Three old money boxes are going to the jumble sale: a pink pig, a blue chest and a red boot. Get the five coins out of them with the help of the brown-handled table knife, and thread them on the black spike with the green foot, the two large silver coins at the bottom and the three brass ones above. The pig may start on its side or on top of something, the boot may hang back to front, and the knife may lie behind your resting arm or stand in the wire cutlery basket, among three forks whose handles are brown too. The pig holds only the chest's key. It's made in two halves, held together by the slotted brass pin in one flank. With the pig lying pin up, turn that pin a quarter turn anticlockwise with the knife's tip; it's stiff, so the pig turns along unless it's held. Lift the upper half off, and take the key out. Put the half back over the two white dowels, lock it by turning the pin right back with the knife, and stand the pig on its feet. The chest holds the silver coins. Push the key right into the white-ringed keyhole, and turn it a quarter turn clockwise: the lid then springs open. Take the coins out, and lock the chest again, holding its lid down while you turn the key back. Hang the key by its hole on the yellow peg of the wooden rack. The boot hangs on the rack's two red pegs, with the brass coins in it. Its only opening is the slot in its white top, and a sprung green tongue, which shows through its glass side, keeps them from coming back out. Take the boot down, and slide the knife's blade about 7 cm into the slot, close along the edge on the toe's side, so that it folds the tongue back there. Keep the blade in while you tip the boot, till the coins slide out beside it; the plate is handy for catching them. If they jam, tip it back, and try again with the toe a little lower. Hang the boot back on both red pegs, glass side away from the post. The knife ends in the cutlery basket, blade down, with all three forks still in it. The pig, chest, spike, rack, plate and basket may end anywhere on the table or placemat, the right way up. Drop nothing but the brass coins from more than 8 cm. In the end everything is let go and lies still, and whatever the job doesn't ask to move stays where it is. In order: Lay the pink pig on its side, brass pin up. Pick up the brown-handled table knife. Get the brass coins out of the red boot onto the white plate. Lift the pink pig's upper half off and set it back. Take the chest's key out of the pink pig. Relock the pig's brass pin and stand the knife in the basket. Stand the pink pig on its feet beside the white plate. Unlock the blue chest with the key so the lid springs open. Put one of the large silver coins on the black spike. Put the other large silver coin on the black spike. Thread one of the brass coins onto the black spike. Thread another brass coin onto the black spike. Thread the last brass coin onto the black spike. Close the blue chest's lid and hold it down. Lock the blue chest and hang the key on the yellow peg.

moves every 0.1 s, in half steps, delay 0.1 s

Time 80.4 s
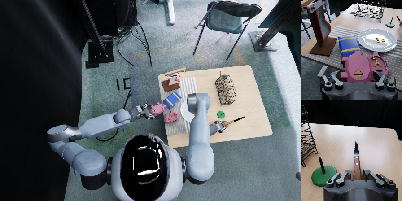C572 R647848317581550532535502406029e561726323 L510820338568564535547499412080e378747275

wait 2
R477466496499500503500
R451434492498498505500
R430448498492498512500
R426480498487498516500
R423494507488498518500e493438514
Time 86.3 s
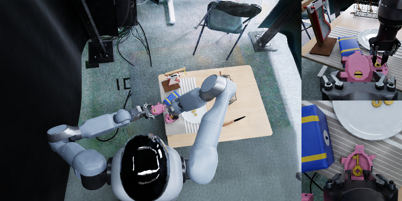C572 R539845328498600499551500414024e574685324 L510820338568564535547499412080e378747275

R501502497500500500489
R501502497500500500489
R502502499500500500489
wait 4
R501474497
R501448497
R519428488500510500490
R539426473500520500490
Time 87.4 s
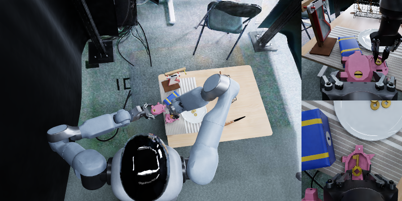C572 R540838328498600499550500413024e577680322 L510820338568564535547499411080e378747275

R554452459500522500490
R555476454500518500490
R558490451497516499490
R558492457498516501490
R561496458498516501490
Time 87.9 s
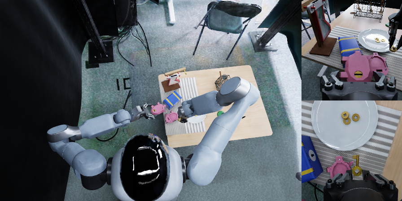C572 R555830318499600499533500406024e591672312 L510820338568564535547499411080e378747275

R558498457498514501490
R554506459501514502490
R556512458501516502490
R557514455498516501490
R539530469498516501490
